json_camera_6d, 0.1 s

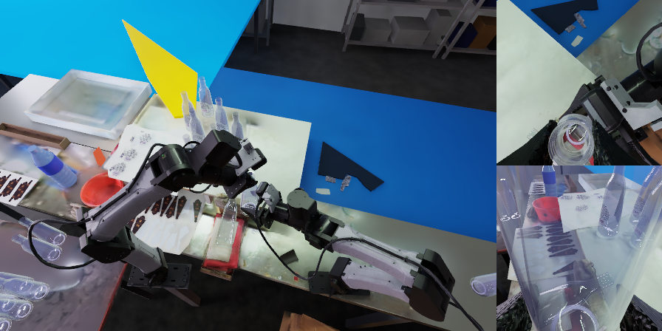R 4 113 803, -85 -22 48, 47 -73 50, 62. L 7 37 697, 62 15 77, 46 73 -51, 30. Camera 960, -1 -57 -82
{"right": {"position": [0.004, 0.113, 0.803], "rotation": [-0.242, -0.650, -0.720, 0.473, -0.727, 0.497], "gripper": 0.062}, "left": {"position": [0.007, 0.037, 0.697], "rotation": [0.638, -0.672, -0.377, 0.463, 0.725, -0.510], "gripper": 0.030}}

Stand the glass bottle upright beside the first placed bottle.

{"right": {"position": [0.004, 0.115, 0.804], "rotation": [-0.246, -0.652, -0.717, 0.472, -0.727, 0.498], "gripper": 0.021}, "left": {"position": [0.007, 0.035, 0.696], "rotation": [0.635, -0.672, -0.381, 0.463, 0.725, -0.510], "gripper": 0.043}}
